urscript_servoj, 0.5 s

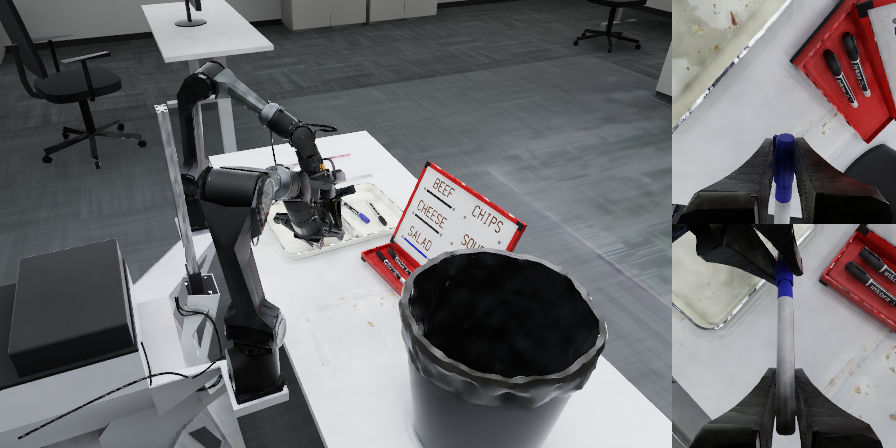R joints 51 78 -43 -8 31 15, 205 -52 131, 34 30 -89, 68 -73 1, 13. L joints -32 95 -57 -33 33 -63, 280 22 112, 17 -47 -86, 72 -54 44, 15. Camera -132 -993 840, 32 77 -55, 92 -38 -1
servoj([0.8988, 1.3699, -0.7578, -0.1474, 0.5360, 0.2616]) # right
rq_move(223) # right
servoj([-0.5669, 1.6593, -0.9974, -0.5834, 0.5824, -1.0998]) # left
rq_move(216) # left

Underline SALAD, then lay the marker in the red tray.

servoj([0.8930, 1.3881, -0.7939, -0.1578, 0.4402, 0.2620]) # right
rq_move(255) # right
servoj([-0.6211, 1.6417, -0.9956, -0.6201, 0.6490, -1.1127]) # left
rq_move(255) # left
